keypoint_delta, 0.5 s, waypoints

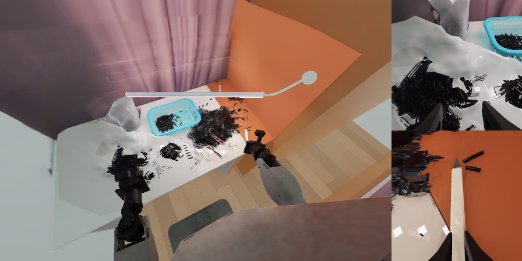R 313 725 360, -2 65 76, 98 14 -10, 12. L -252 582 151, -32 37 87, 94 0 34, 38. Base. Head -26 58. Camera 743, 1 85 52, 100 -1 0

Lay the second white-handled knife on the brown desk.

R482467550510489509502485511 L500500500504500501496500499 B500500499
